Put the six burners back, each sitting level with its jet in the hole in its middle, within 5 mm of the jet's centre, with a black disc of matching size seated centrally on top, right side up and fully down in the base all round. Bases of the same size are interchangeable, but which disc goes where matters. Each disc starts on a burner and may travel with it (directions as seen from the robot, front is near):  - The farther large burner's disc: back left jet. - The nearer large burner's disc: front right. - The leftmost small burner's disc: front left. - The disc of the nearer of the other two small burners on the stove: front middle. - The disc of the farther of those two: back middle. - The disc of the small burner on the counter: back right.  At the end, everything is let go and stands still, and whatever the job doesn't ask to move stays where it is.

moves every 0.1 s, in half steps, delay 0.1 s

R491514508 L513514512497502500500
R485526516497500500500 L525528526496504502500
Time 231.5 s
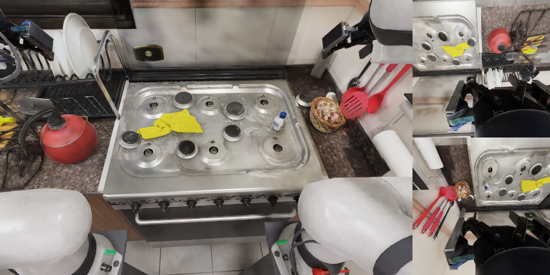C553 R584583373497589546400500495088e578538224 L406581363497588547400498497088e429538216

R474542528496500499500 L542544541493506502500
R465552536493500500500 L555554556492508501500
R458558543493500500500 L563560562489508502500
R455560544492502501500 L568560566487508500500
R454560545492502501500 L568560566486508499500
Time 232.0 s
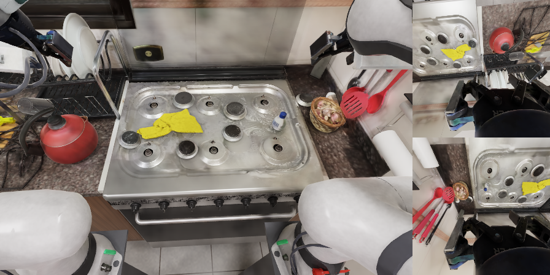C553 R580592378498590543400501494088e579533230 L413590370496590543400494502088e427532223

R455558544490502503500 L568556566487510498500
R455556544490502503500 L567552568487510498500
R455556544490502503500 L567548570486510499500
R454554545490502503500 L567548570486510499500
R454552545488502503500 L569550572483510500500
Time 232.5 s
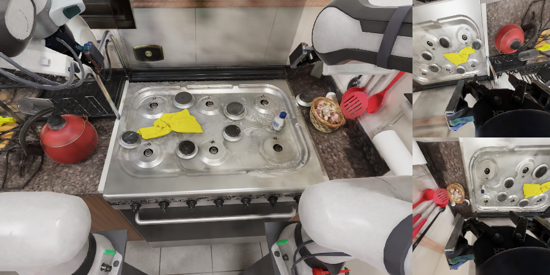C553 R573604384499593538400501494088e578524242 L423602379497594535401493510088e425521239

R452552547488502503500 L569552572483510500500
R453550550488502503500 L570552573483510500500
R453552552488502503500 L569552574483510500500
R453552552488502503500 L569552574483510500500
R453554552488502503500 L568554573483512500500
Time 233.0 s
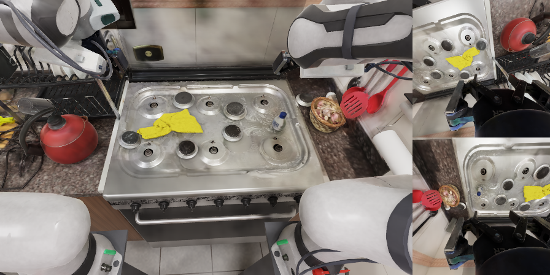C553 R567614390499595530400501494088e577517258 L433613389497597525402492518088e426514260

R452554551488502503500 L568554573483512500500
R452554551488504503500 L568554573484512501500
R452554551488504503500 L566554572483512502500
R452554551488504503500 L564554571483512502500
R452554551488502503500 L562554571482514504500
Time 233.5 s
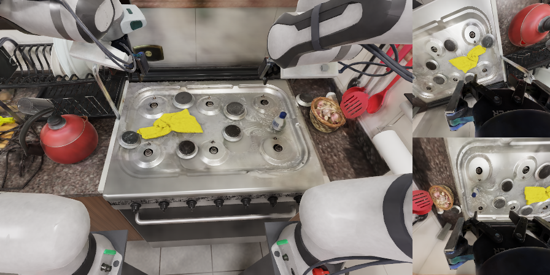C553 R560625397500597523400501494088e575513275 L444624399498599515404494526088e427513281

R452556551488502503500 L558554569481514506500
R452556551489502502500 L557554570482514507500
R452556551490504503500 L554554571481516508500
R450556550490504503500 L554556571481516508500
R453556550489504502500 L554556571483516510500
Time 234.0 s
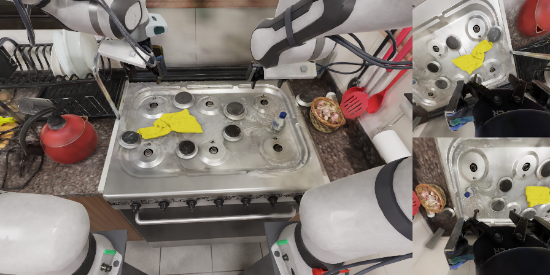C553 R554636403500599515400501494088e572513293 L455634409498600504406496535088e430517302

R453556550489502502500 L554556571484514508500
R454558551489502502500 L554556571484514508500
R456558549489502502500 L554554571484514508500
R456560549489504502500 L553554572486514509500
R455560546490504500500 L553556572487514508500
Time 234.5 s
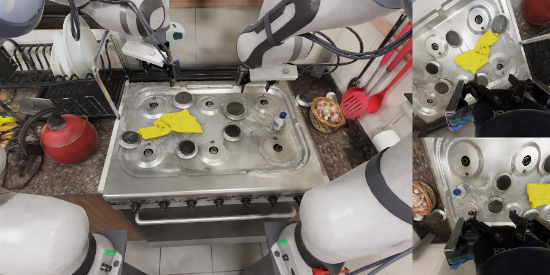C553 R547647410500600509400500493088e569517309 L465645418496600494409498542088e434527320

R456560545490504500500 L553558572487514508500
R458560543490502500500 L552560571487514508500
R462562541490502500500 L550562570487514508500
R464562541491502498500 L549562572490514507500
R469560534491502498500 L544562565490514507500
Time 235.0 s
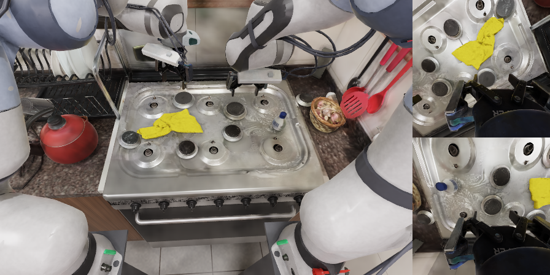C553 R541659417499600503400500494088e566523323 L474657428493599486412500547088e439541335

R474554528493502500500 L536558559492514507500
R480544523 L527550550494512505500
R487534518 L517542540496510505500
R490526513 L507534530498508506500
R492518511 L502526524499508504500
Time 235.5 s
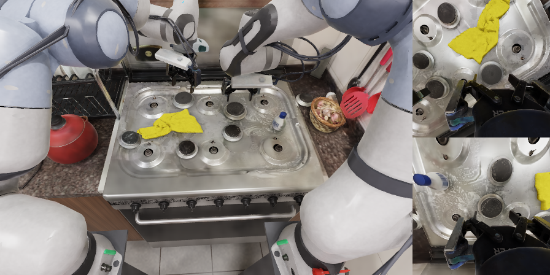C553 R538668419499600499400499494088e564529331 L480668434492598482414502550088e443554344

R493514510 L498518519501506506500
R493512510 L498512516501506506500
R494510508 L498510513501506506500
R494512508 L498512513501506506500
R494512508 L496514512501506506500
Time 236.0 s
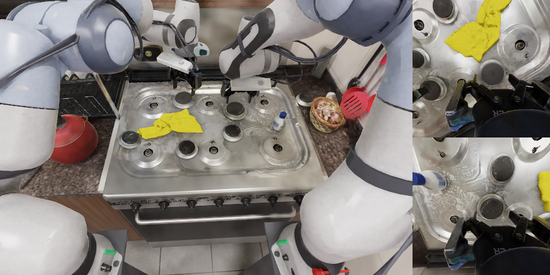C553 R538671419499600499400499494088e563530333 L481672435492598481414503551088e443558346

R494510508 L496512512502506507500
R494506508 L495508514502506507500
R494502508 L496502515504506505500
R493500510 L496498515504506505500
R494498511 L496496515504506505500
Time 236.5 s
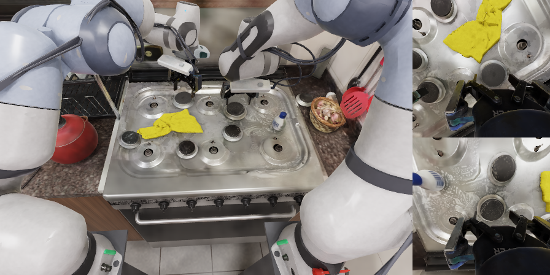C553 R538672419499600499400499494088e563531334 L481674434492598481414503551088e444559347

R496498509 L496496515504506505500
R498500506 L498498513502506504500
L497500508
L498502503
L496502499
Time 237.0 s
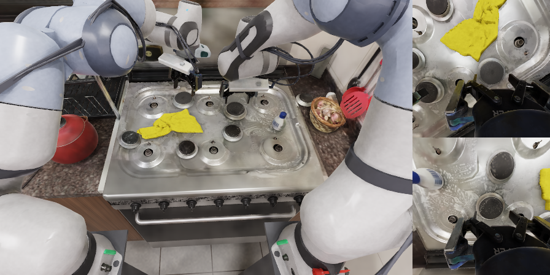C553 R537672421500600500400500495088e563531334 L481673436489598483415500553088e444560347

hold
hold
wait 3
R501512498 L498508499
R502524501 L497520500
R502534501 L497528500
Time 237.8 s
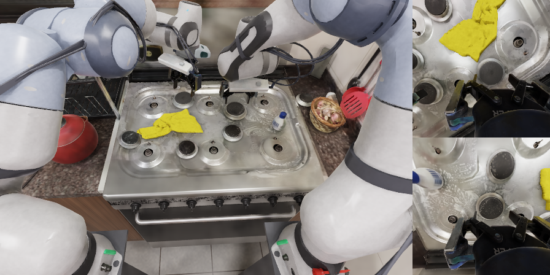C553 R537673421500600500400500495088e563532335 L480674436489598482415500553088e445561347

R502538501 L497534500
R502530501 L499528504
R502524501 L502524507
R500518503 L503522510
R500512503 L503518510
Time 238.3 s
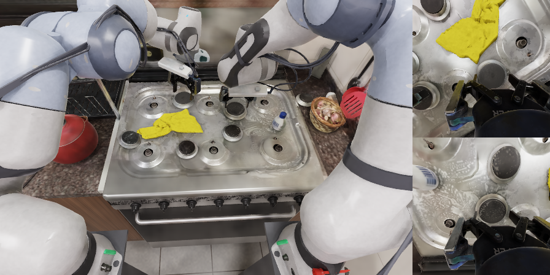C553 R537678420499600500400499495088e562534338 L479678435488597481415500553088e445563348

R502512501 L502516507
R500514500 L502518507
R501514498 L502516507
R501514498 L501514506
R501512498 L501514506
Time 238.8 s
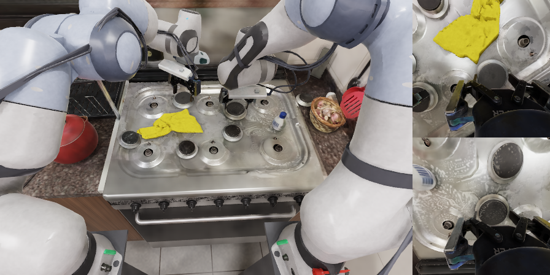C553 R537681420499600500400499495088e562535339 L479680435488597481415500553088e445564348

R501510498 L502512504
R502506501 L502510504
L502508504
L502506504
L502506504
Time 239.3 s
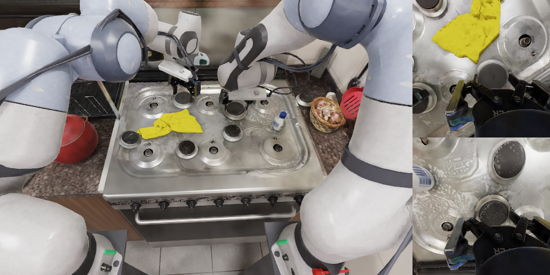C553 R537682420499600500400499495088e562536339 L479681436489598481415500553088e445564349

L500506503
L500504500
hold
hold
hold
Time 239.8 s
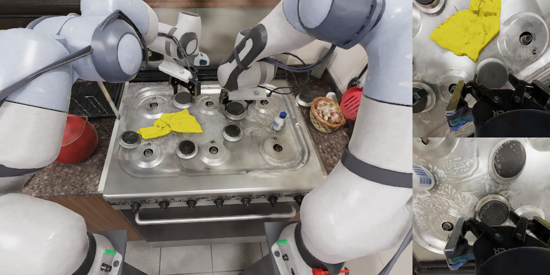C553 R537682420500600500400500495088e562536339 L480682436489598482415500553088e445565349

L498498496
L498498496
hold
L500498497
L500496497
L498496499
R498500499500500500460 L498496499500498500460
R498500499500500500460 L498496499500498500460
R498500499500500500460 L500496497500498500460
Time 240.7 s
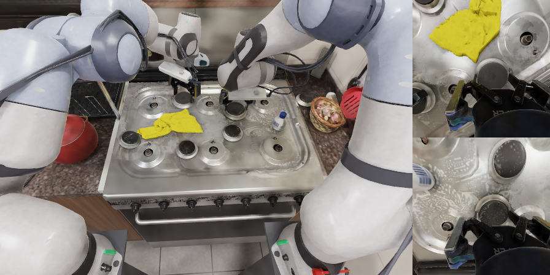C553 R537682421500600500400500495079e562536339 L479682436489598482415500553079e445565349

R500494497498500499460 L500496497500498500460
R500494497498500499460 L501496498500498500460
R500494497498500499460 L501496498500498500460
R500494497
R501494498
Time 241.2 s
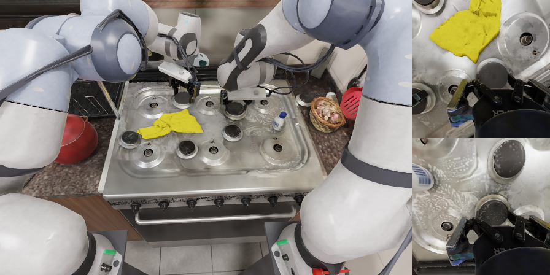C553 R537682420500600500400500495079e562536339 L479682436489598482415500553079e445564349

R502494497
R502494497
R502494497
R501494498
R501476498 L500492500
R500456497 L500482500
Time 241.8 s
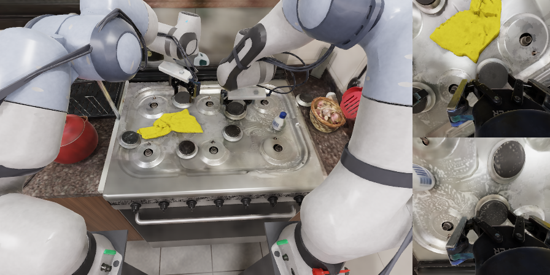C553 R537681420500600499400500495079e562535338 L479682436489598482415500553079e445564348

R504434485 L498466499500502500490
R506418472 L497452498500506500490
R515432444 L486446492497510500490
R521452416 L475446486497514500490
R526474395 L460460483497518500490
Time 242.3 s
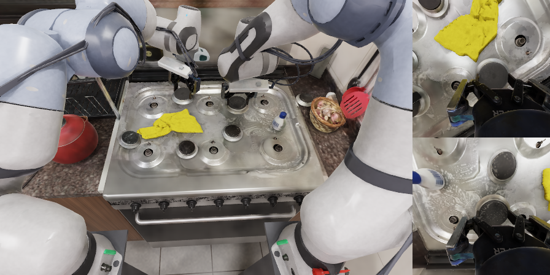C553 R538671418501600499400501495078e563530332 L479675437489598484416499554079e444560347

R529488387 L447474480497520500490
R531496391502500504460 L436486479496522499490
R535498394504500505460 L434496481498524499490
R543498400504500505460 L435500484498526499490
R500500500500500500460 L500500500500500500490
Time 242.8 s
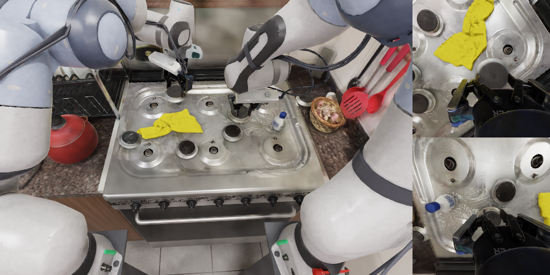C553 R544670401502600498400502495027e565524324 L469672433486598484421499562079e441554344

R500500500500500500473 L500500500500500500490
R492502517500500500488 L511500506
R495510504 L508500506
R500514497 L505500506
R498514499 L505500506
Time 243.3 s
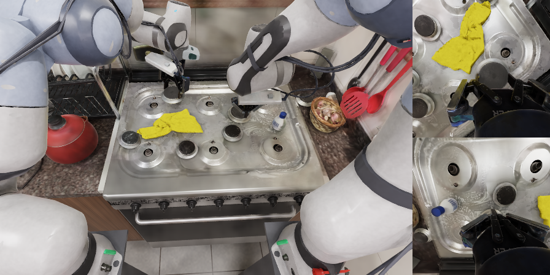C553 R544669401502600498400502495000e565522321 L469672433486598484421499561079e440552344

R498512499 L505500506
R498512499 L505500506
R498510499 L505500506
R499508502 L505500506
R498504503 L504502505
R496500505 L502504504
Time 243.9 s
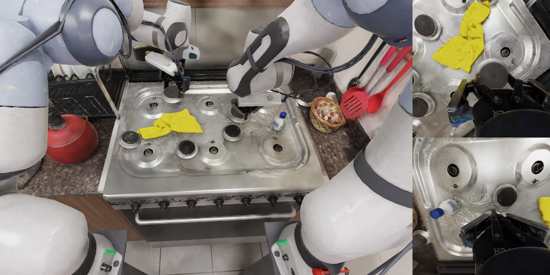C553 R544671400502600497400502495000e565523322 L469671433486598484421499561079e440552344

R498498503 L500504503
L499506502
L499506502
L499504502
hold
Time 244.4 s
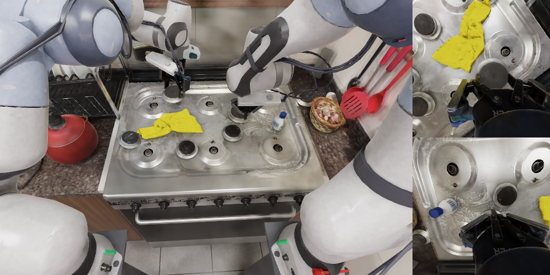C553 R544670401502600498400502495000e565523323 L469672433487598484421499561079e440553344

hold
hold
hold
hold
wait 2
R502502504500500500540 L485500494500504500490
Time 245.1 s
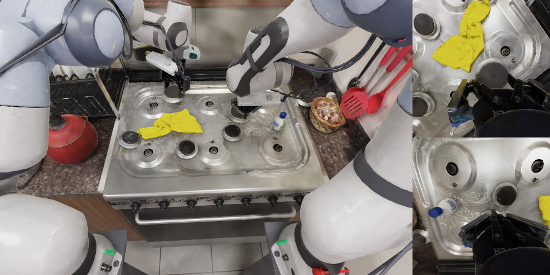C553 R543670401502600498400502495000e565523323 L469672434486598484421499562078e440553344

R502504511502500501540 L470500490500508500490
R500506523502500501540 L451500486498516499490
R499510532502500501540 L436500479500520497490
R499514544500500503540 L426498472500524497490
R500516553500498503540 L427494468502524497490
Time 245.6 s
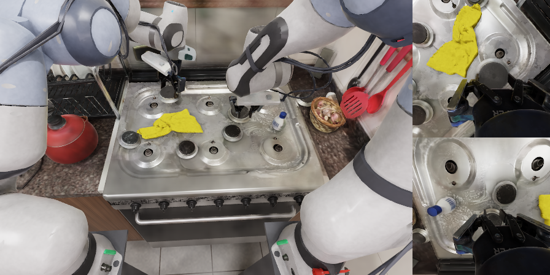C553 R543671403502600499400502495055e565524324 L462673434485598484428500569078e438552344

R502516547499498502533 L447488468502518497490
R502516544499498502519 L457486468502516497490
R501514538499498502506 L464486468502514497490
R502512537 L467490470504512498490
R504510528 L473492472503508500490
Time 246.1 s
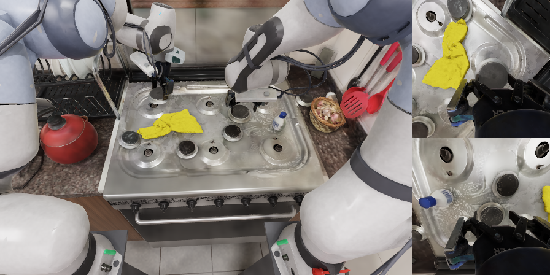C553 R542672409501600500400501496088e565526328 L453673432484598486436501577078e434549343

R505508526 L476494475503506500490
R505508524 L478494476
R505506524 L478494479502504497490
R506506522 L476494479
R508508523 L479500482
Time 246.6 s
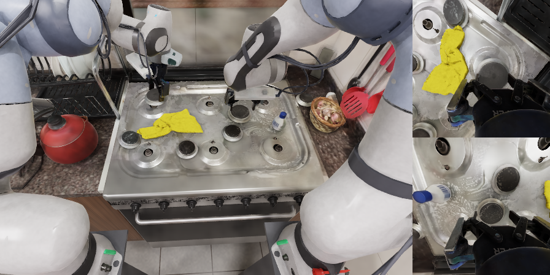C553 R542673413501600501400501497088e564528330 L450674431484598486438501579078e432547342

R506508525496496502500 L485504484
R507508520496496502500 L492502484
R508506516496496502500 L495500484
R506504509494496501500 L496496485
R505504506494496501500 L495496486
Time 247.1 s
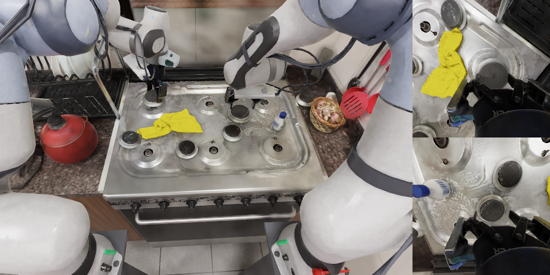C553 R542674415500600501400500496088e564529332 L449675430484598486439502579078e432547342

R504502505494496501500 L497496488
R504502505496496502500 L497496488
R504502505 L495494486
R500502503 L494492485
L496492489
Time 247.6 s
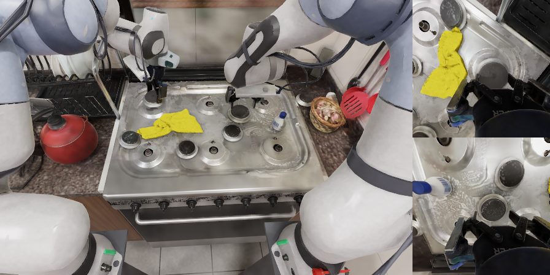C553 R543674416501600500400501494088e565530332 L448675429485598487439501579078e431546341

R494502498 L498494493
R494500498
L503502502
L503506502
L504506505
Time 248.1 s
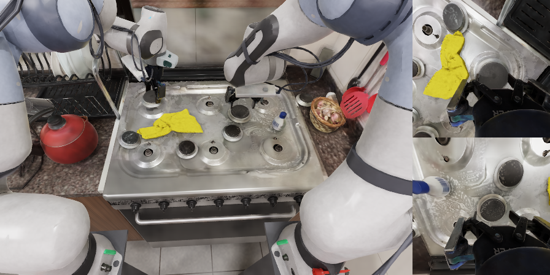C553 R542674416500600499400500495088e565530333 L448673428484598487439501579078e431544340

L504506505
L504506505
L504506505
L502506504
L502506504
R497504500 L502514504
R493508502 L500522503
R493514502 L500528503
R493520502 L498530503
R495524504 L498526503
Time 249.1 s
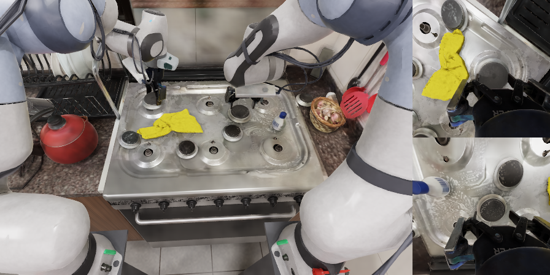C553 R542675415500600499400499495088e565530333 L448677428485598487439501579078e431545341

R495526506 L495522504
R494524508 L493518502
R496524509 L494522501
R496520509 L493522500
R496520509 L493524500
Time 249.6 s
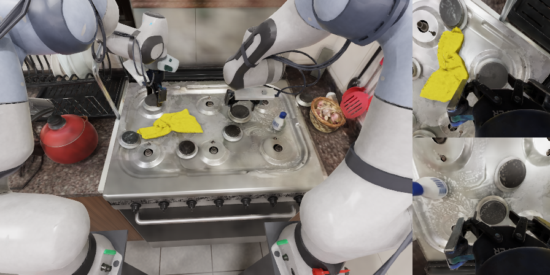C553 R542678415499600498400499495088e564532335 L449678428485598487439502579079e431546341

R497516508 L493526500
R497516508 L493526500
R497514508 L493528500
R497512508 L493530500
R497512508 L493530500
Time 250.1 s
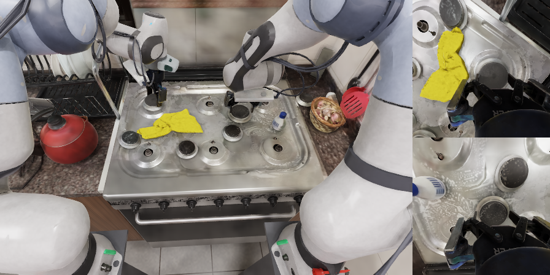C553 R542680415499600498400499495088e564533336 L449678428485598487439502579079e431546341

R497510508 L493532500
R497512508 L493534500
R497512508 L493534500
R497510508 L493534500
R497508508 L493534500
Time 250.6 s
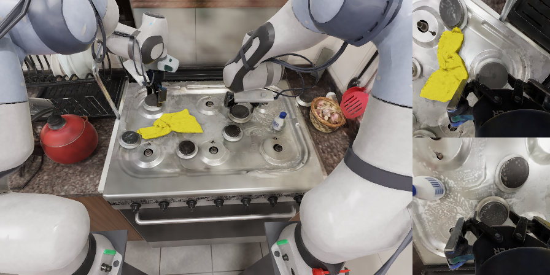C553 R542681415499600498400499495088e564533337 L449678428485598487439502579079e431546341

R498508509 L493534500
R498506509 L493534500
R497508508 L493534500
R498506506 L493534500
R499506504 L493534500
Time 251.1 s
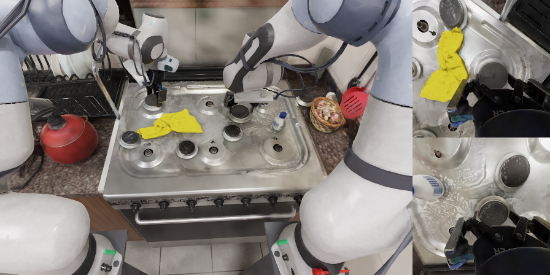C553 R542681416499600499400499495088e564534337 L449678428485598487439502579079e431546341

L493534500
L493534500
L493534500
L493534500
L493534500
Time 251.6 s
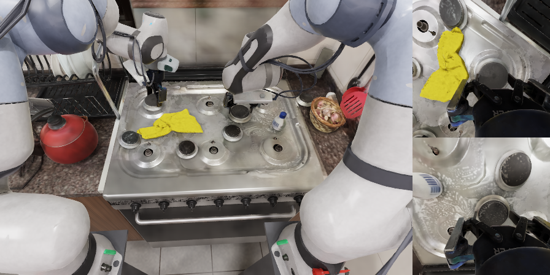C553 R541682416499600499400499494088e563534338 L449678428485598487439502579079e431546341

L493534500
L493534500
R501498498500500497460 L493526500501500506490
R501498498500500497460 L493518500501500506490
R501498498498498499460 L493510502500500507490
